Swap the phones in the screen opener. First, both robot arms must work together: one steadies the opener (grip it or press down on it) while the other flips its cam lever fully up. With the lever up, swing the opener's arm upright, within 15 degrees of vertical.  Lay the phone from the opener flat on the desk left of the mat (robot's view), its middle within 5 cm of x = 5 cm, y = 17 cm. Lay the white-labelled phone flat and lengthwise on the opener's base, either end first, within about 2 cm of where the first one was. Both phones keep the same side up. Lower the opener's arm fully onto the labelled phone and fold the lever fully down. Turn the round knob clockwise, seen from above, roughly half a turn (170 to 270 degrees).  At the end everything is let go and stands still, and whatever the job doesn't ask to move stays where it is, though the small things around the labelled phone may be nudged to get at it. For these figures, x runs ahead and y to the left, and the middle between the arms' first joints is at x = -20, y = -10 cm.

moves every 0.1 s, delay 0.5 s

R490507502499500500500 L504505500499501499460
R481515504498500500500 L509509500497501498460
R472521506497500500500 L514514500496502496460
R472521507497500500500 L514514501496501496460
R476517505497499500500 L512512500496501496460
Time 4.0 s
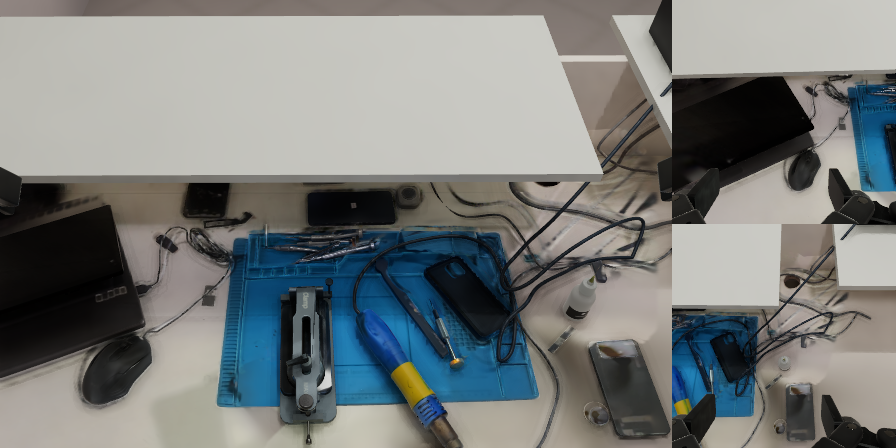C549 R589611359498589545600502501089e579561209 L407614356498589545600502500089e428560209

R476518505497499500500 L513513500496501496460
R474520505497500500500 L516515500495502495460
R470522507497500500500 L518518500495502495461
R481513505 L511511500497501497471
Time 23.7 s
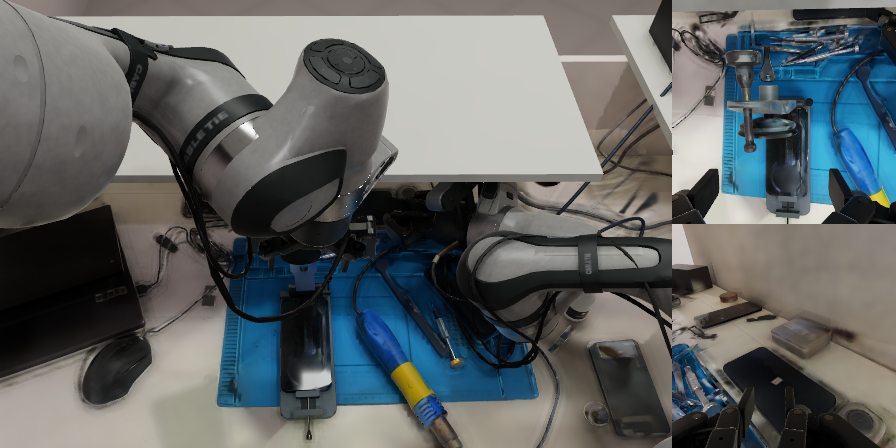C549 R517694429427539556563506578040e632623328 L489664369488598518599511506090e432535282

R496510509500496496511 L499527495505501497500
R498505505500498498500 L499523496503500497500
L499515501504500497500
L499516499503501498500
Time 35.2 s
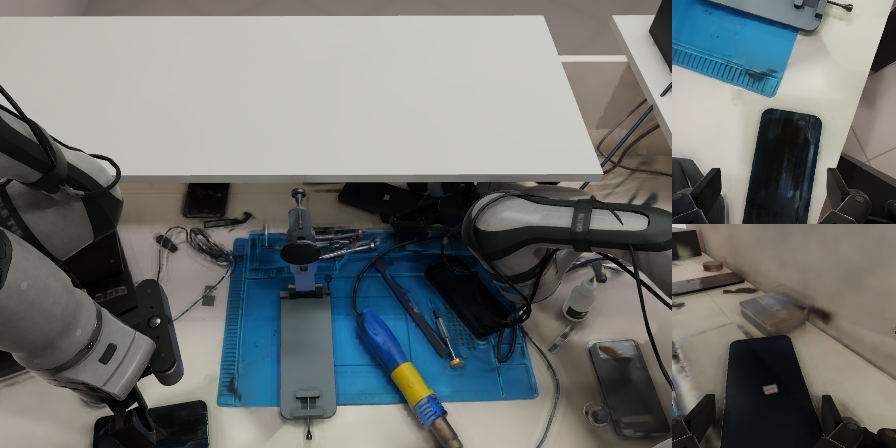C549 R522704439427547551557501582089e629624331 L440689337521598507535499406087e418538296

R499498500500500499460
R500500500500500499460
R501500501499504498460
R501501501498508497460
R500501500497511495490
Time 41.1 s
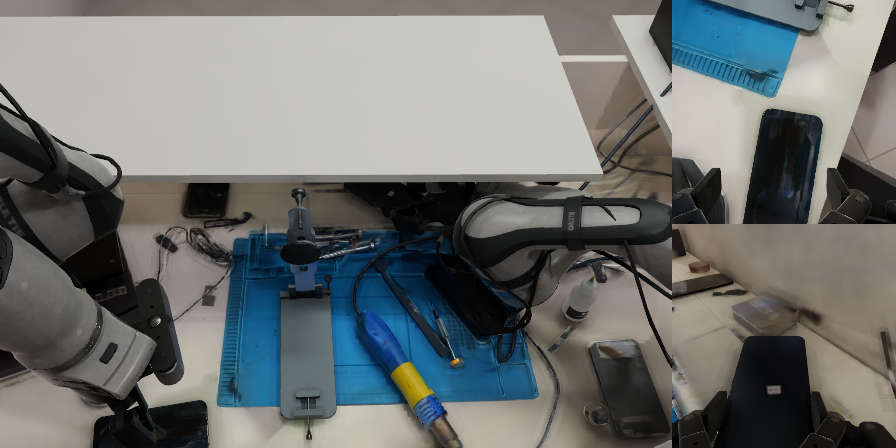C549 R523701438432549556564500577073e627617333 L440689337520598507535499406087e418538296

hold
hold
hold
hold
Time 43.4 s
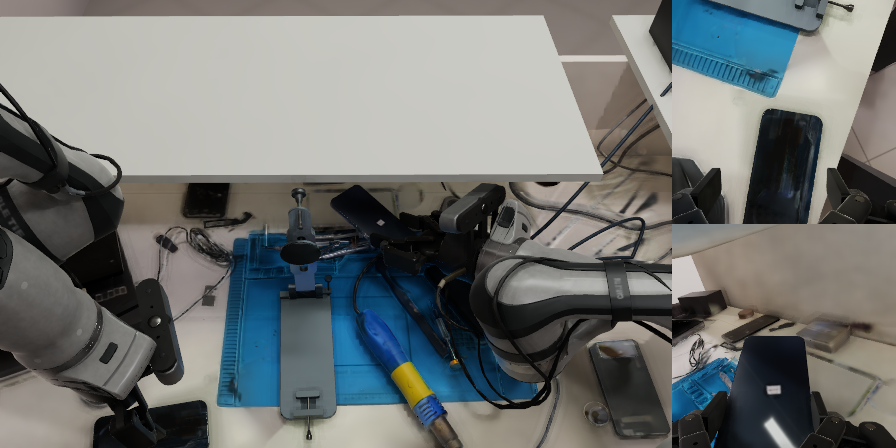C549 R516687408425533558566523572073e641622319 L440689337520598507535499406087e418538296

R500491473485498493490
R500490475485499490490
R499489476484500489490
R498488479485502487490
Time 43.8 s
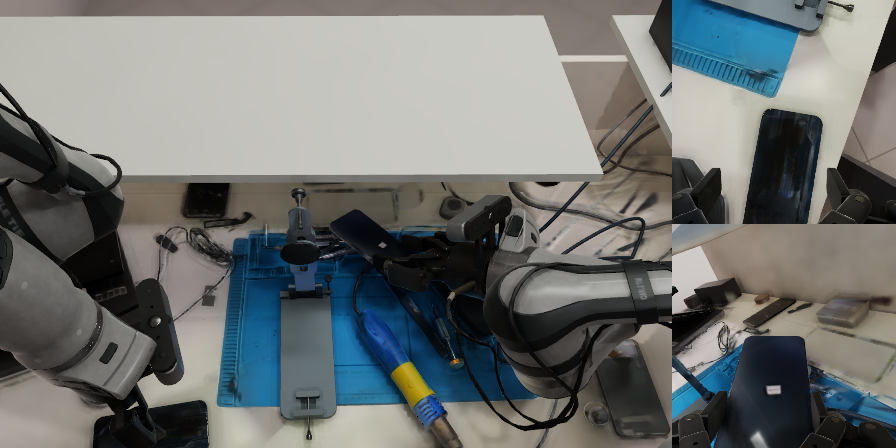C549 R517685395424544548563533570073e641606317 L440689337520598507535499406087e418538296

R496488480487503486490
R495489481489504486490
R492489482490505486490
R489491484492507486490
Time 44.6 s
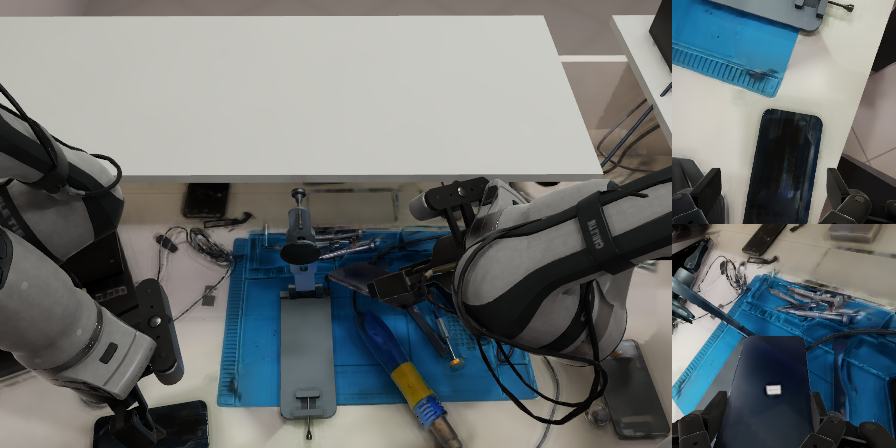C549 R514677375446580526578535552073e606550307 L440689337520598507535499406087e418538296

R478506489505510489490
R475508491509511491490
R473508493512511492490e423519452
R477516494513510494490
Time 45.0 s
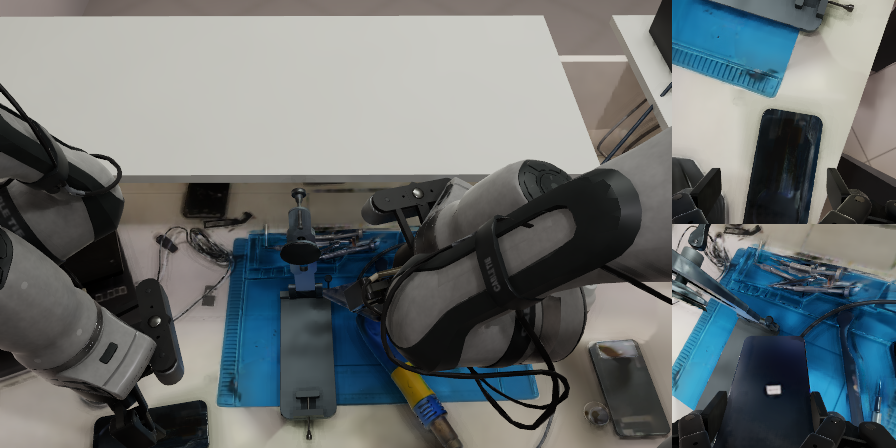C549 R509676368467590528589520540073e576538292 L440689337520598507535499406087e418538296

R478517496514510496490
R478517498515508499490
R482516498515507500490
R487511499511504501490
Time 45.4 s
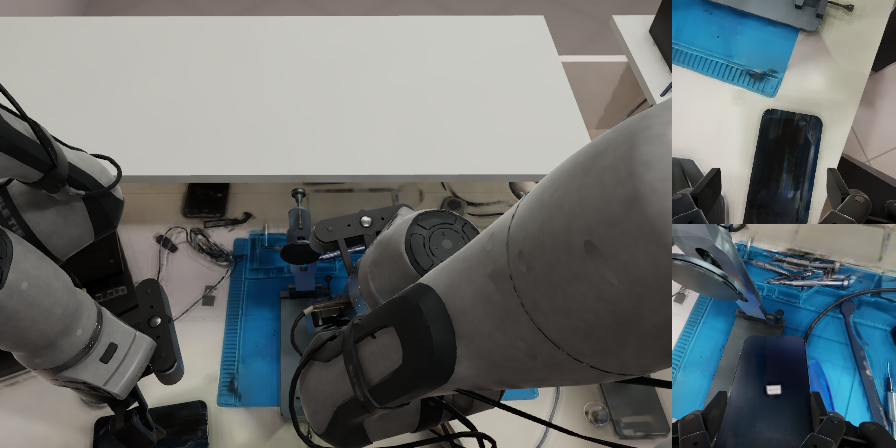C549 R500680363485590541596503528073e546541276 L440689337520598507535499406087e418538296

R489507501510503502490
R489505501510503504490
R491508500510503503490
R492508499508502502490
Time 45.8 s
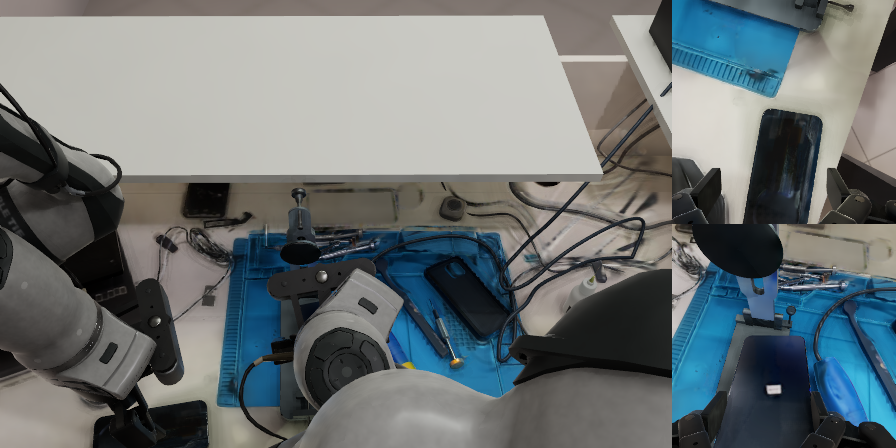C549 R493688361495580560599494515073e522555259 L440689337520598507535499406087e418538296

R492501500504501502490
R493500501505501503490
R494501501507502504490
R492505499510502504490
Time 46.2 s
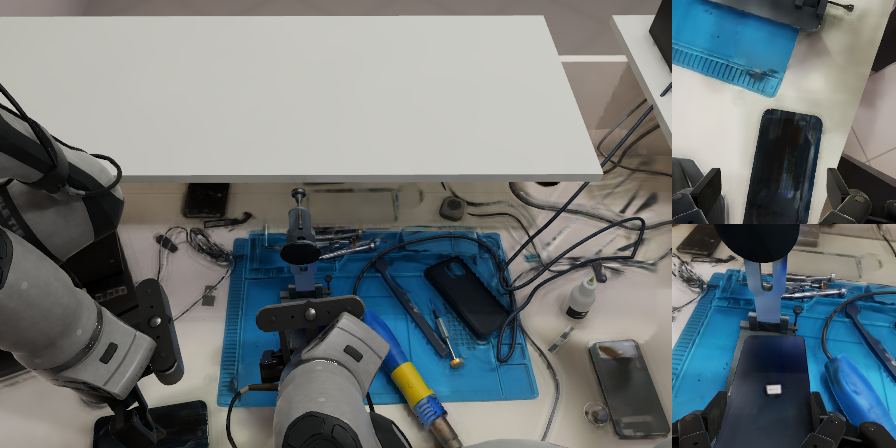C549 R491692361497570571599495510073e512568250 L440689337520598507535499406087e418538296

R492506497510502504490e497547460
R492502499506501503490
R495499500
R495496502
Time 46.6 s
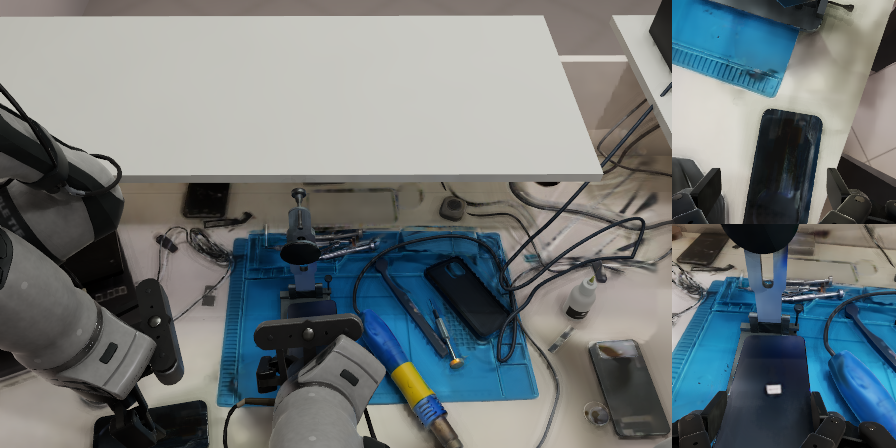C549 R490693362496565576600497507073e509579242 L440689337520598507535499406087e418538296

R495496503
R495498500
R495499498
R497499500
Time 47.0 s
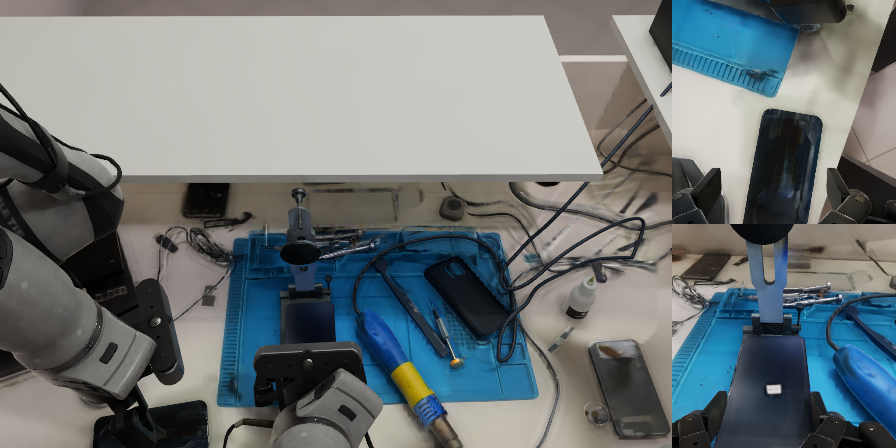C549 R489696360496557582600499505073e507591233 L440689337520598507535499406087e418538296

R499499501
hold
hold
hold
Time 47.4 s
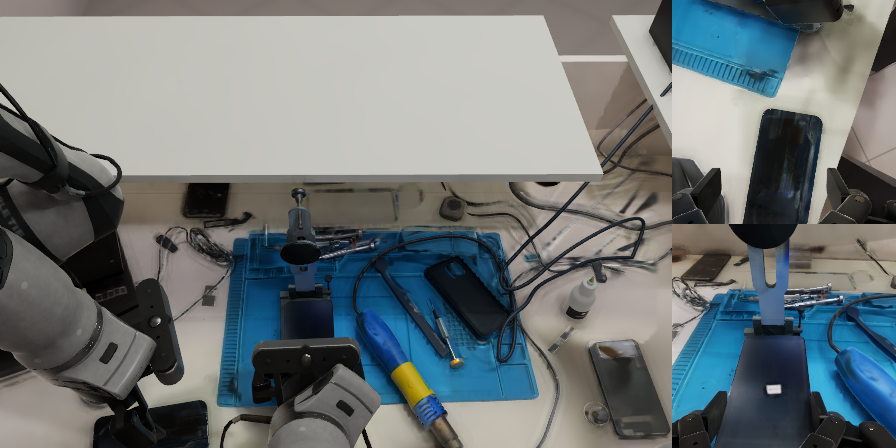C549 R488695361496558582600500505073e507590234 L440689337520598507535499406087e418538296

hold
hold
R500502502
R499505505
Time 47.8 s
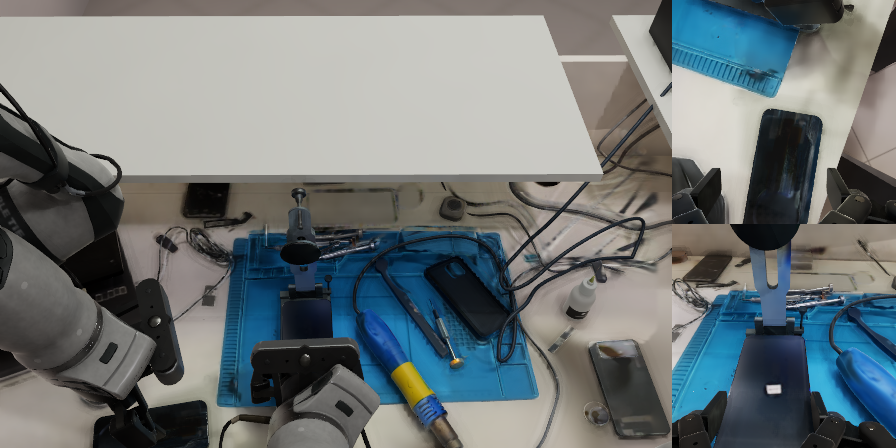C549 R487695361496557582600500505073e507590234 L440689337520598507535499406087e418538296

R499506506 L501500503504497501463
R499506507 L502500506509493502463
R500503504 L504498511512490503465
R500502503 L504496514511489503475
R500501503 L506494523510487504485
R499501503 L509494526510486504494
R499503503502499500490 L510490528509485505500
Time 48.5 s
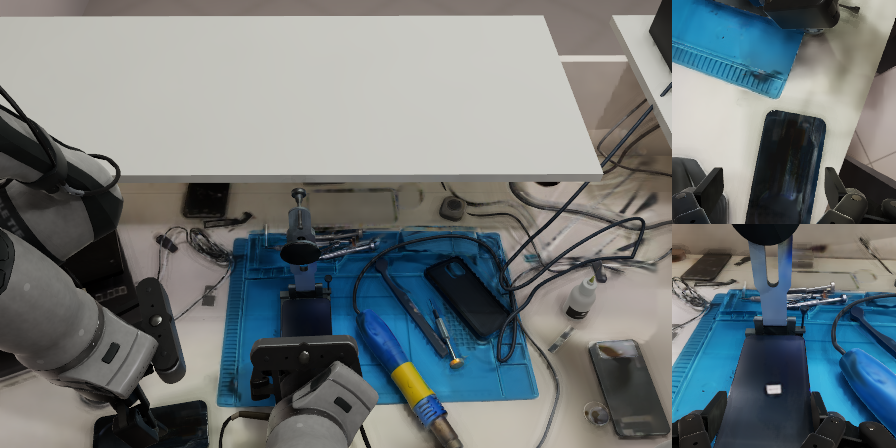C549 R487697363496558582600500505073e505591236 L440689339519597513539505408074e418537293

R500504501503499500490 L509487529508484504500
R500505500504499500490e503527478 L504484530505482505500
R500504500504500500490e505530474 L506482528503483505500
R501501500503500500490 L506489516501489503500
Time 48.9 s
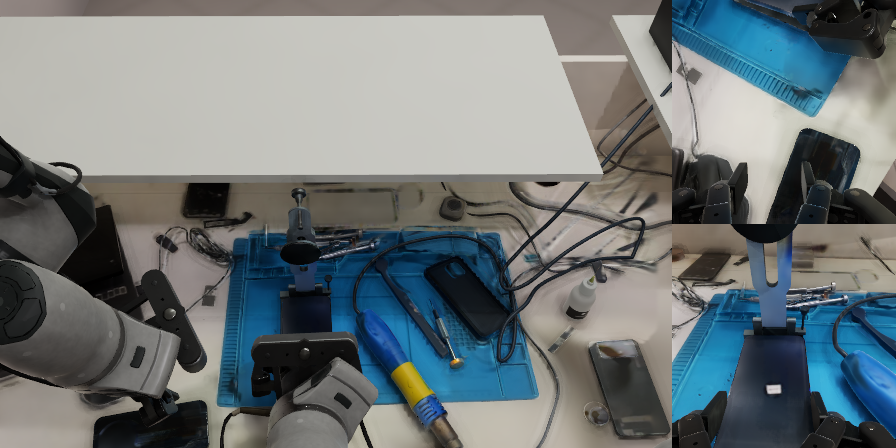C549 R487698364496557582600500505073e504592238 L442687347509595531555521419050e420535283

R500502500503501500490 L506485518500488503500
R499502502503501500490 L508481520499485503500
R499502501e502514492 L506484515499490503500
R501501500e502509494 L508484512497491502500
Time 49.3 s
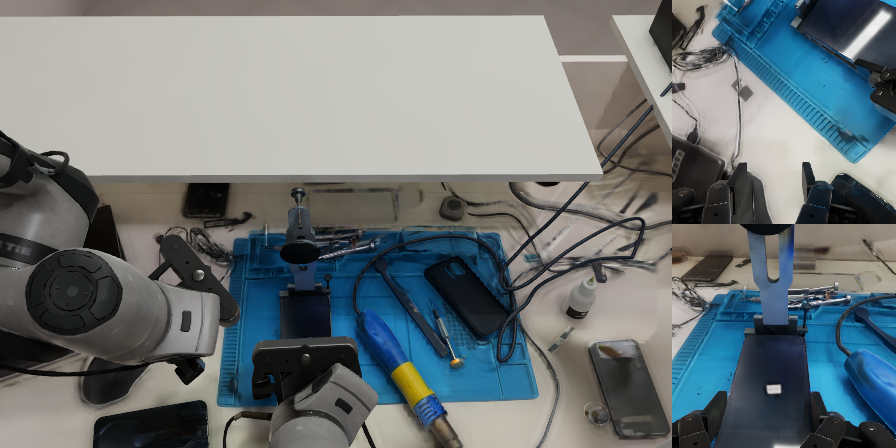C549 R487699365495554584600500506073e504598235 L446681359497592539570530435050e424534276

L506481515496487500500
R500500501 L508482514496490501500
R502500500501500500516 L511481511496491501500
R501500499501500500516 L510481510494488499500
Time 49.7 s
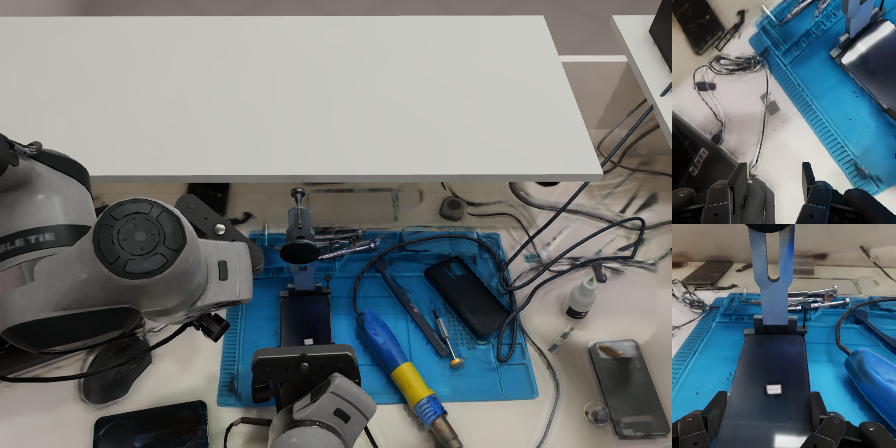C549 R487700365495550587600499506073e506604229 L450674367487592538579533448050e425533271

R501500499501500500516 L510481512494491499500
R501500499499500500510 L513480511493492499500
R501499500 L513481510492489497500
Re500495501 L512480511493492498500
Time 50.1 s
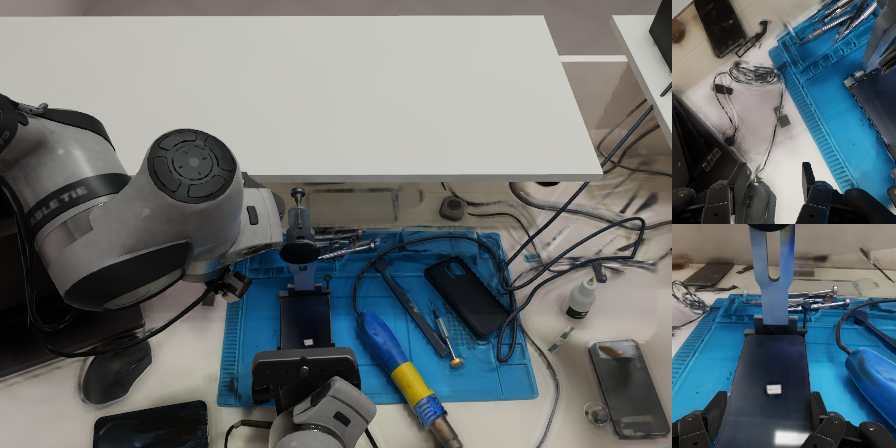C549 R487701365495550586600499506073e506606228 L453667372481593531586531460050e425533271

R500494499e504497495 L514479511493493498500
R501490496 L516482510491490496500
R501489496 L514481511492492497500
R503489495494500501500 L515481513491493497500
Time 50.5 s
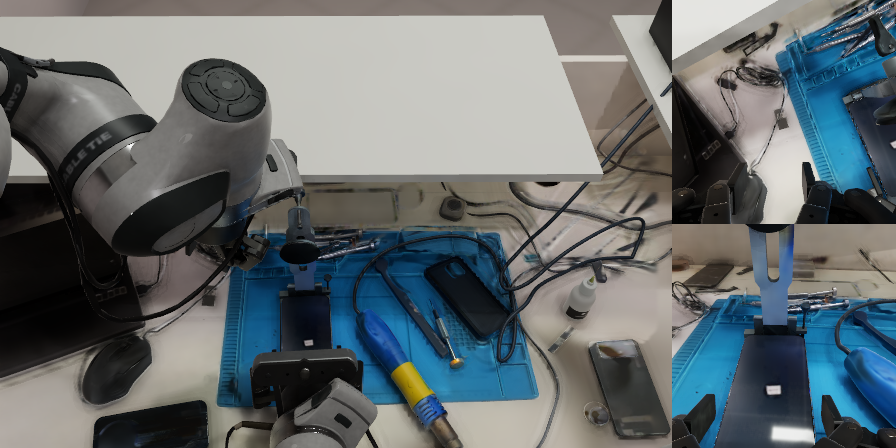C549 R487700365495550586600500506089e507606227 L458659378480596520593525472050e426534274

R507487496490501502500 L518483512491492496500
R507487498490500502500 L516484512492494496500
R508485500489499502500 L517484513491494496500
R512485496487498503500e519435545 L521486512488492494500
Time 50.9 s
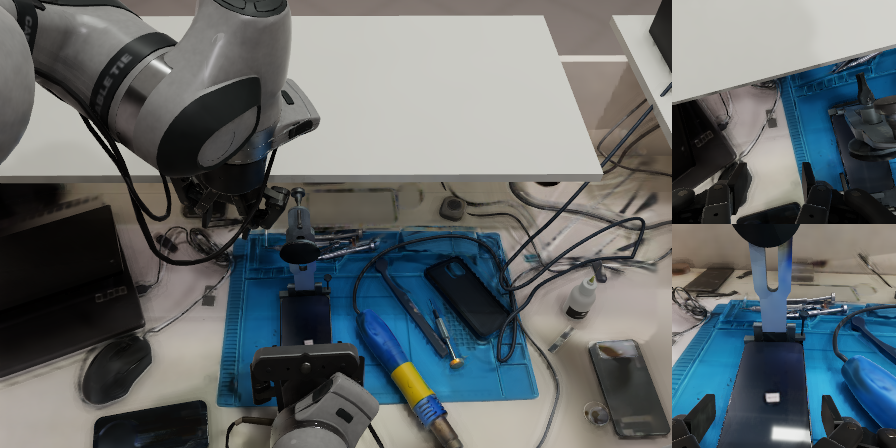C549 R487697364495550586600500506089e507600230 L464649383482598508596519481050e428535281

R512486496489499502500 L515487512491494496500
R514484498487498503460 L517491513490494497500
R513485495486496504460 L523493509488493495500
R521480493481494507460 L528495512483492494500
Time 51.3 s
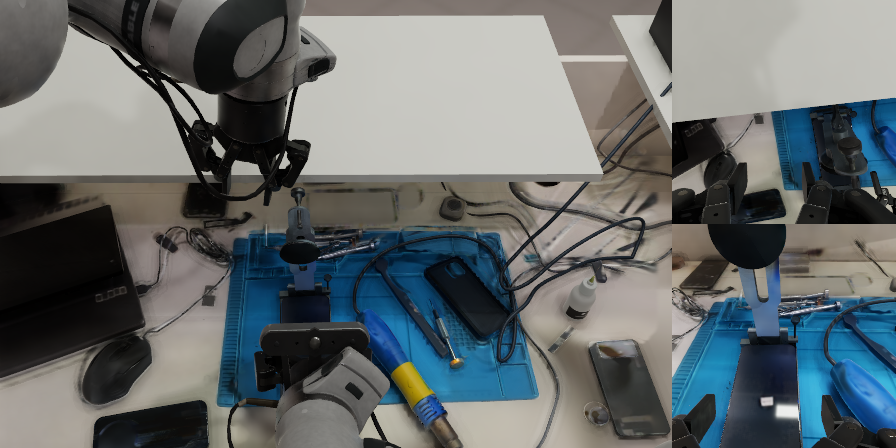C549 R490692363494561579600503505089e509579241 L471644388488599495599512489050e430537291

R525478497481494508460 L525502512482492496500
R521484495483493509460 L514502505489496498500e512519527
R519488490484492509460 L506497502e508506506
R520490491485492510460 L500494496
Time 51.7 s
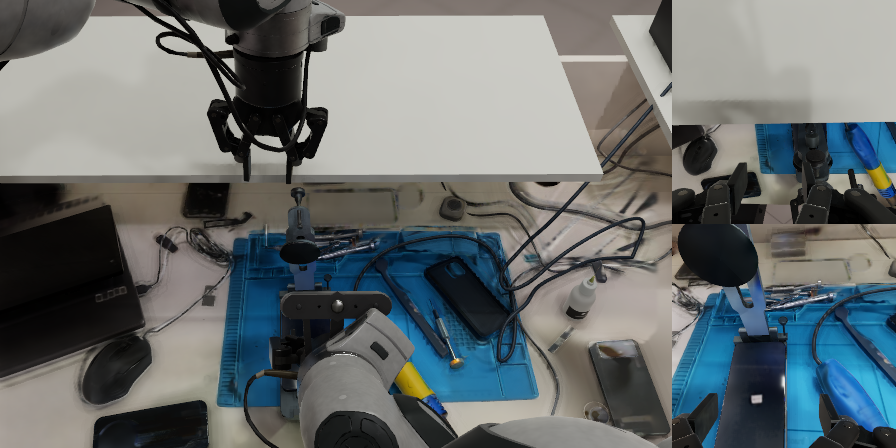C549 R495685361489575565599509506075e524557260 L479639393496598479600503499050e433542303

R521491492484491510465 L499497496
R519492494486490512475 L498502499
R519495493487491511484
R516498492487491512494
